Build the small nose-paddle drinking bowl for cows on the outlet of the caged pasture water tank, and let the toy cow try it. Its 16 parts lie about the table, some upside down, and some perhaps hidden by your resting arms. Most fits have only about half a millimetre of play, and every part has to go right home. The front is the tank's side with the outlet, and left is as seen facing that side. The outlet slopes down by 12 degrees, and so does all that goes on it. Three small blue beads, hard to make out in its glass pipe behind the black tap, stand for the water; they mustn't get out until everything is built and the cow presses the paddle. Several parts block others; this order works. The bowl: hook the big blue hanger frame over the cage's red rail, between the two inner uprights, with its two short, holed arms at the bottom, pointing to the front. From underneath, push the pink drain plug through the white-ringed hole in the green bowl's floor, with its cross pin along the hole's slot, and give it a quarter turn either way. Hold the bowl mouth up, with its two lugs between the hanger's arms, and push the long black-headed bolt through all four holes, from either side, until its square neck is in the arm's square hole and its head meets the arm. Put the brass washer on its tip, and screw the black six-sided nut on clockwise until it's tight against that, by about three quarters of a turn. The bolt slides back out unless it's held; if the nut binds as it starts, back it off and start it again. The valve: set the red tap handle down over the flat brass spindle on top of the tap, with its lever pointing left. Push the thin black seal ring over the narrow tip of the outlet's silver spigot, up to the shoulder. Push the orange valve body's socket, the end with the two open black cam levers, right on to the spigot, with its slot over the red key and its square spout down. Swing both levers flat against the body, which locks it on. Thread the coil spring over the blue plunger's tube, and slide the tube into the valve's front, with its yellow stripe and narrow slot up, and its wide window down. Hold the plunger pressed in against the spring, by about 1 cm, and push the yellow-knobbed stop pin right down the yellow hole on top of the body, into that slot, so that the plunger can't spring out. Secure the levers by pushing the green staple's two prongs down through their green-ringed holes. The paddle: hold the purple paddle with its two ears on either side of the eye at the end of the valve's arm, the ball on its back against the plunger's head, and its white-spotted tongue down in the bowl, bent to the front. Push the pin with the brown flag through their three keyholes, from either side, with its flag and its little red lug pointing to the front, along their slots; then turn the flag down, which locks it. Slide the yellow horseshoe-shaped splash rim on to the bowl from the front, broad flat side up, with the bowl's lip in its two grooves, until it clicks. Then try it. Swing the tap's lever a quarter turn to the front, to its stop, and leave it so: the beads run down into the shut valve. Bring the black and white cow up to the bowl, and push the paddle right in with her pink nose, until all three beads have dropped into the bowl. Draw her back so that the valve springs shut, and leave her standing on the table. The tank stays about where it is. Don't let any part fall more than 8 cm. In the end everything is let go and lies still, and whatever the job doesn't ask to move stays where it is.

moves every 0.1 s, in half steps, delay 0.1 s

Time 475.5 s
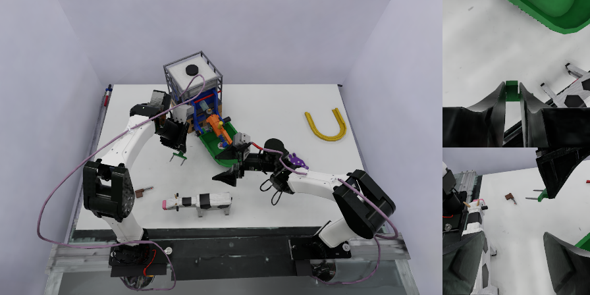C559 R501698353400505507507509599076 L475710376549585521578469445016

R493500514 L557480452517558474490
R495500513 L559480450516558472490
R496500509 L558480448516558472490
R499498506 L558478446516558472490
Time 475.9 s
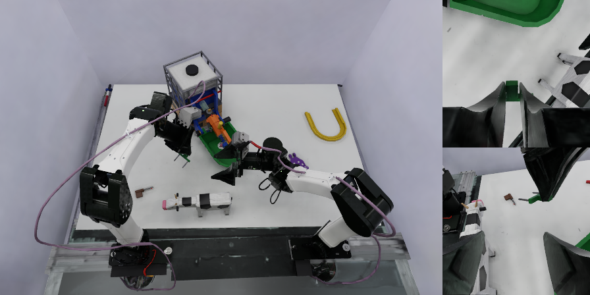C559 R500698354400505507507510599076 L481705372561577516559469425016

R501498504 L556478447516556472490
L555478445518556469490
L555480445518554469490
L553478445517554467490
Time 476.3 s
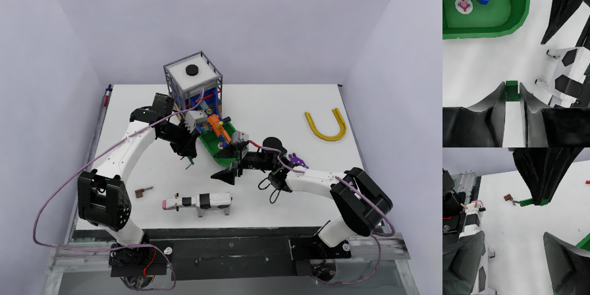C559 R500698354400505507507510599076 L487701367572569508537472411016

L554478447519552467490
L541486456512540473490
L539488456512538473490
L538486459511536475490
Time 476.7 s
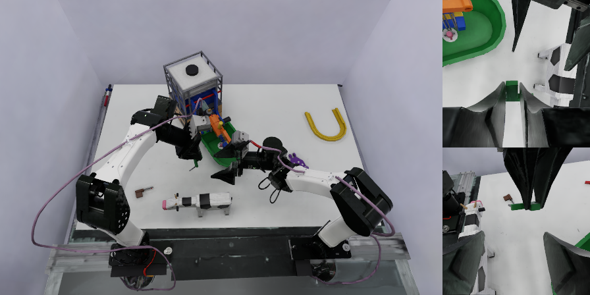C559 R500698354400505507507510599076 L492698363579561501517479404016

L538486459511534475490
L533490464506528480490
L529492465504524481490
L526494468504522481490
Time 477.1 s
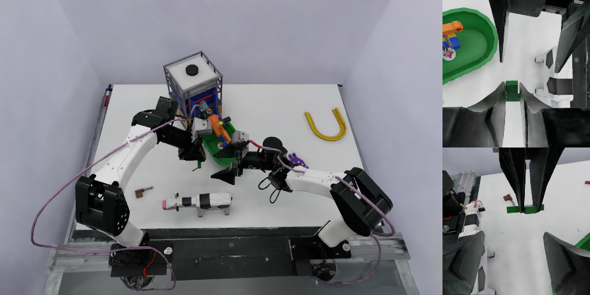C559 R500698354400505507507510599076 L495695361583555496505485401016

L527494465504524481490
L527494465504524481490
L530492467504524481490
L526494468502520483490
